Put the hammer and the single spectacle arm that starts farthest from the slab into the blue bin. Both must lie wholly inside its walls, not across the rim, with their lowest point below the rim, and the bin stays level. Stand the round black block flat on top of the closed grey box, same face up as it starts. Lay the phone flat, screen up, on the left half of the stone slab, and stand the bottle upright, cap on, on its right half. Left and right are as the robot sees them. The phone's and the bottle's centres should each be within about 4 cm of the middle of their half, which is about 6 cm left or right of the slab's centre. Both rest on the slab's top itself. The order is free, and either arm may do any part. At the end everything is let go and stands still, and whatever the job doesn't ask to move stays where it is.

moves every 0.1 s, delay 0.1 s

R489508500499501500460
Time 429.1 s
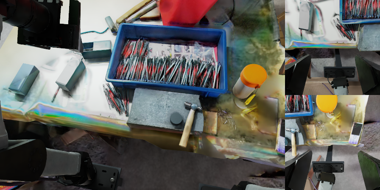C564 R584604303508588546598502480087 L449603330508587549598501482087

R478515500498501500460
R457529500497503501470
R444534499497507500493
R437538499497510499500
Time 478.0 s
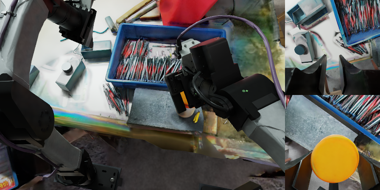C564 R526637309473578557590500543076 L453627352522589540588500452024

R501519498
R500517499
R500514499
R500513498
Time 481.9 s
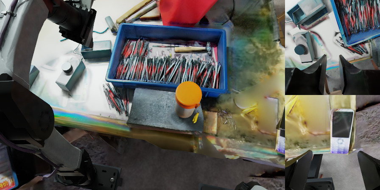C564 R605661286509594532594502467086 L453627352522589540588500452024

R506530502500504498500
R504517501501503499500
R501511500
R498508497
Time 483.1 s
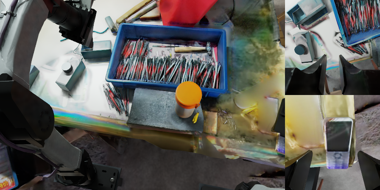C564 R607671287512594532593500464086 L453627352522589540588500452024

R499500498
R499500498
R498500499
R498500499
R498500499
R498500499
hold
R500507496499500501489
R502513493499500501489
R502517494500500500493
R504516498
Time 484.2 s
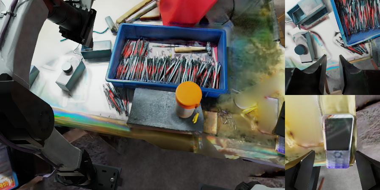C564 R606673284510595530593502462076 L453627352522589540588500452024

R507508505503498497500
R510502509504498496500
R510499509504498496500
R509499508503498497500
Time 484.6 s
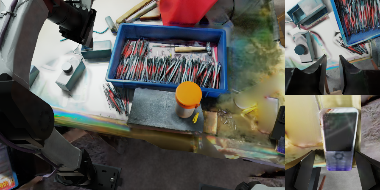C564 R605677283509595528592503462076 L453627352522589540588500452024

R508499507503498497500
R508499507503498497500
R508499507503498497500
R508499507503498497500
R508499507503498497460
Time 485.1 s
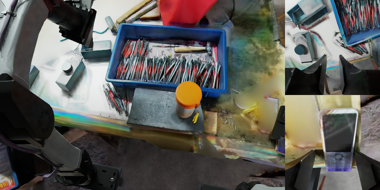C564 R605677283509595528592502462076 L453627352522589540588500452024

R508499507503498497460
R507498506503498497460
R506498506502498497460
R506498505502498498460
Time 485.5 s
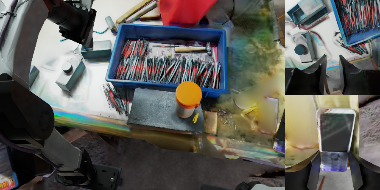C564 R606677283510595529592502462051 L453627352522589540588500452024

R506498505503498498460
R506498505502498498490
R505498505502498498490
R505498505502498498490
R505498505502499498490
R505498505502499498490
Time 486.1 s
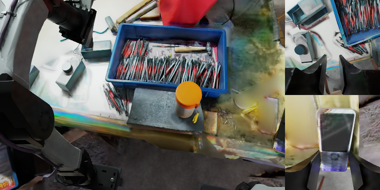C564 R606677283510595529593502463051 L453627352522589540588500452024

R505498505502499498490
R505498505502499498490
R505498505502499498490
R505484505502499498490
R505470505502499498490
R497444506502499498490
R484423504
R461414501500499502490
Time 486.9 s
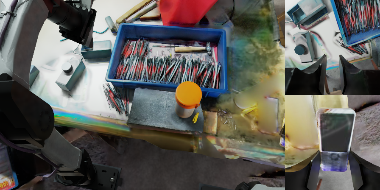C564 R610669287513594532594499465051 L453627352522589540588500452024

R440419499497498504490
R420436494494500507490
R412449490491502508490
R411455488491505507490
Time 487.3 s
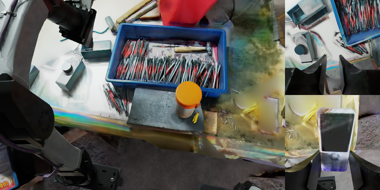C564 R596644295513591539597497475051 L453627352522589540588500452024

R415455488492507505490
R418458489494509503490
R421460489494509502490
R423469490494510501490
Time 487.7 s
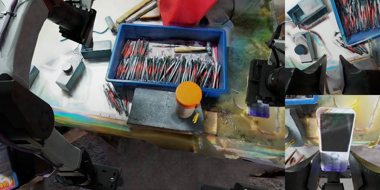C564 R567631300506592538599501484051 L453627352522589540588500452024

R425477493493511500490
R426487494493511499490
R428491496494511498490
R430494499496511498490
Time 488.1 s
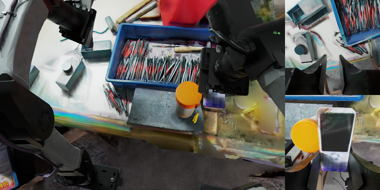C564 R537624304502593536599502489051 L453627352522589540588500452024

R431495501497510497490
R432502503497510497490
R433508503498509496490
R447528500498508496490
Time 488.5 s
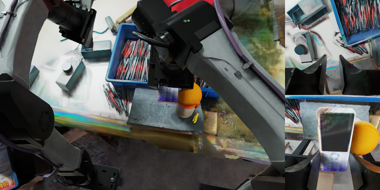C564 R509625309500594535599504490051 L453627352522589540588500452024

R460544498498507495490
R481554497499507496490
R490559500501506497490
R498556501502506498490
